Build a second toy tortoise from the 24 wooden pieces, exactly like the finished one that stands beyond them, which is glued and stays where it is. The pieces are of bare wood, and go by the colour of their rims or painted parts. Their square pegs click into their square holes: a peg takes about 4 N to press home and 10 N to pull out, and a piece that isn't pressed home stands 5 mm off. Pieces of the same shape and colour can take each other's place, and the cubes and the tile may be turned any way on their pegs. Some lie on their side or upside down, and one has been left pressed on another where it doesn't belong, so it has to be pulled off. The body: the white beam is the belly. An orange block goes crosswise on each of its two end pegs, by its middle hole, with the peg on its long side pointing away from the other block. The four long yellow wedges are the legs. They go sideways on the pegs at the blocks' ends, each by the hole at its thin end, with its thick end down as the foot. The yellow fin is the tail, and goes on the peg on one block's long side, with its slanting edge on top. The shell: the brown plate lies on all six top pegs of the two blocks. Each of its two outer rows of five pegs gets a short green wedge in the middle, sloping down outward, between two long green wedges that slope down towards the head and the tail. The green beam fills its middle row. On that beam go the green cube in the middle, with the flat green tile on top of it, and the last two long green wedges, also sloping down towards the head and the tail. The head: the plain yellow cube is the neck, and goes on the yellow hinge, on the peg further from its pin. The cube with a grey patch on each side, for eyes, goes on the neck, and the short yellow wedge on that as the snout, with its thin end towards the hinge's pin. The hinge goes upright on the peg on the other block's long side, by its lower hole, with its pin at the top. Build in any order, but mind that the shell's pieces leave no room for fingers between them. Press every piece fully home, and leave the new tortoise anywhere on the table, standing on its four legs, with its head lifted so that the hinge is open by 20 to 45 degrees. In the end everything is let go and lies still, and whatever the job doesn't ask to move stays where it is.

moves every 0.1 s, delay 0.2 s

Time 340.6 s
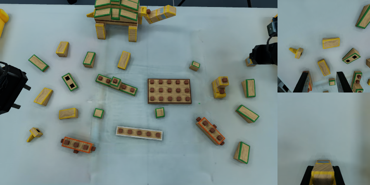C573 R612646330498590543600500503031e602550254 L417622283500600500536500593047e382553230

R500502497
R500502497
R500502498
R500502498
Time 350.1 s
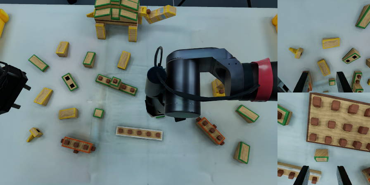C573 R520642279499600501599501516047e580556266 L417622283500600500536500593047e382553230

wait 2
R500508498
R500516497
R500522497
R499523498500499499500
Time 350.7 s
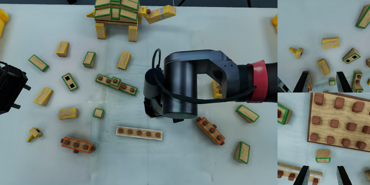C573 R519645278499600500599501516047e579558266 L417622283500600500536500593047e382553230

R500518499
R500513500
R500507501
R499503500
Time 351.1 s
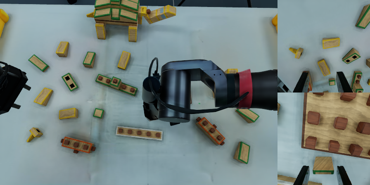C573 R519653277500600500599500517047e576562265 L417622283500600500536500593047e382553230

hold
hold
hold
R500500500500500500460
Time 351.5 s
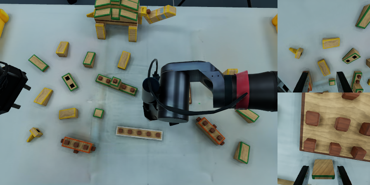C573 R519654277500600500599500517047e576562264 L417622283500600500536500593047e382553230

R500500500500500500460
R500500500500500500466
R500500500500500500470
R500500500500500500470
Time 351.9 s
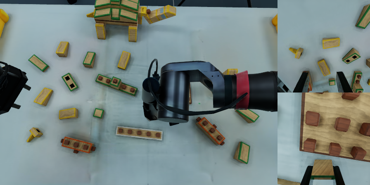C573 R519654277500600500599500517031e576562264 L417622283500600500536500593047e382553230

R500500500500500500470
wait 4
R500488500
R500477500
R508469514500505500490
R517469526500509500490
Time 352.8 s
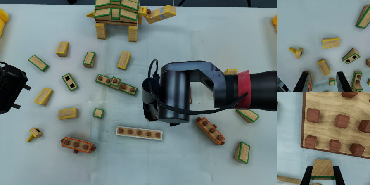C573 R519651277500600500599500517031e577561265 L417622283500600500536500593047e382553230

R523479535501512500490
R524490536501513500490
R517504524500509500490
R507511511500504500490e500509495
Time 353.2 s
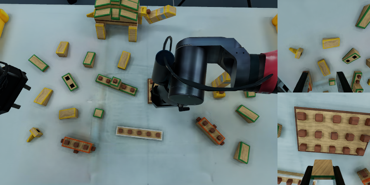C573 R526642286500600499600500505031e582555266 L417622283500600500536500593047e382553230

R500509501e499510495
R500503499
hold
hold
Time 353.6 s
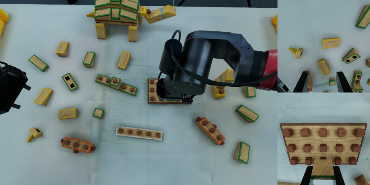C573 R529645291500600499600500499031e583557265 L417622283500600500536500593047e382553230

hold
R501502499502500500490
R501504497504500500490
R501506496
R501505498
R501504500
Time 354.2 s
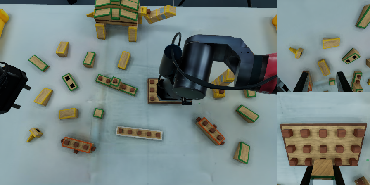C573 R529646290500600503600500499031e583557264 L417622283500600500536500593047e382553230

R500504499
R500504499
R499504499
R500504499
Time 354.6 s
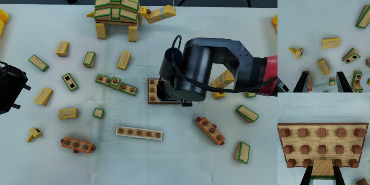C573 R529647290500600503600500499031e583558264 L417622283500600500536500593047e382553230

hold
hold
hold
R500504500
